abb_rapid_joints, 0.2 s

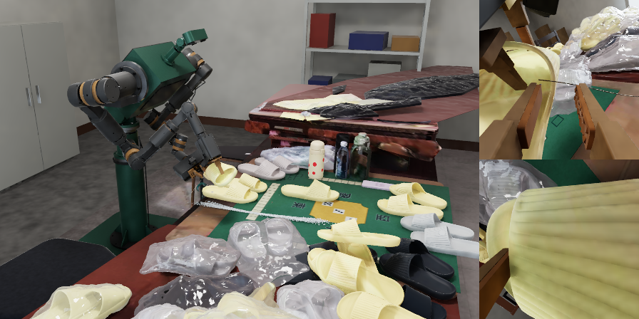R joints 147 -126 49 103 -48 -108 -22, 372 -176 208, 51 -11 -85, -55 72 -43, 60. L joints -97 -117 152 -94 -67 -10 140, 292 -157 182, 77 -64 -1, -58 -69 -44, 22. Camera 1007 -1675 853, -32 88 -34, 94 35 0
T_ROB_R: MoveAbsJ [146.5,-126.0,48.7,103.1,-48.1,-108.4,-21.7], vmax, fine, tool0;
T_ROB_R: g_MoveTo 59.9;
T_ROB_L: MoveAbsJ [-96.9,-117.1,152.0,-93.5,-67.2,-10.3,140.1], vmax, fine, tool0;
T_ROB_L: g_MoveTo 22.2;

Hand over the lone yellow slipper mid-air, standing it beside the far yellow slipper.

T_ROB_R: MoveAbsJ [145.9,-126.7,48.8,102.8,-48.7,-108.2,-22.3], vmax, fine, tool0;
T_ROB_R: g_MoveTo 56.3;
T_ROB_L: MoveAbsJ [-95.7,-118.8,150.6,-93.4,-66.7,-8.5,140.9], vmax, fine, tool0;
T_ROB_L: g_MoveTo 22.0;
